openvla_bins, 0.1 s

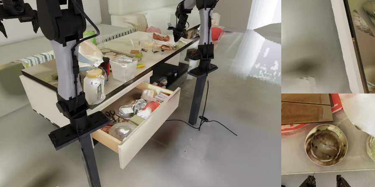R 278 -417 1376, -18 74 65, 63 -42 66, 18. L -440 -227 646, -32 55 77, 74 -35 57, 94. Camera 458, 0 -85 -53

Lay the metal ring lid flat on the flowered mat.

128 128 128 128 128 128 51 128 128 128 128 128 128 255
